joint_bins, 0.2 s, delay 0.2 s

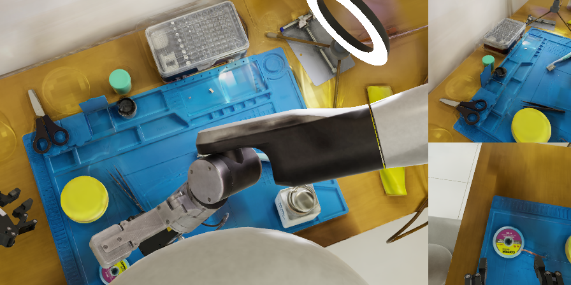R joints 58 36 -96 -107 37 31 24, 241 73 48, -12 63 -77, 98 19 0, 60. L joints -63 79 100 -108 -55 5 -22, 369 201 101, 38 -66 -64, -86 -50 1, 17. Camera 110 -8 1107, 23 -9 -97, -36 -93 0

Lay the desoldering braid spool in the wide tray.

126 120 126 136 126 126 127 222 128 128 128 128 128 128 128 66
